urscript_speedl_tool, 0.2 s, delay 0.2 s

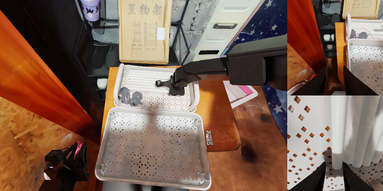R 170 592 368, 2 99 15, 7 -15 99, 30. L -203 448 66, 0 43 90, 100 1 0, 29. Base. Camera 613, 1 86 50, 100 -1 0

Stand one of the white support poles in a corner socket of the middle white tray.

speedl(in_tool([0.026, -0.060, -0.001, 0.03, 0.03, -0.02]), a=5) # right
rq_move(178) # right
speedl(in_tool([0.000, 0.000, 0.000, 0.00, 0.00, 0.00]), a=5) # left
rq_move(179) # left
set_base([0.000, 0.000, 0.00])
